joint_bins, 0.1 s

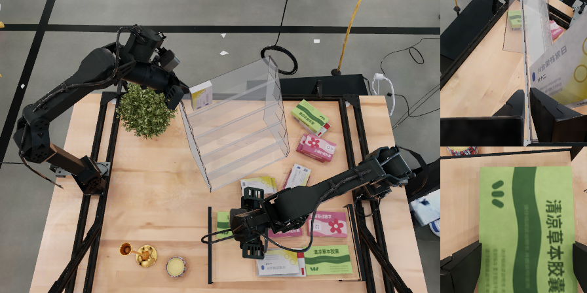R joints 24 109 96 -53 9 23, -148 -31 166, 1 42 -91, 100 -3 0, 65. L joints 41 84 92 -55 19 -1, 195 126 323, 15 -71 -69, -86 -44 27, 3. Camera -291 17 1058, 39 2 -92, 2 -100 -1

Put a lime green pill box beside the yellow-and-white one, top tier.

128 129 134 123 128 128 188 128 128 128 128 128 128 0
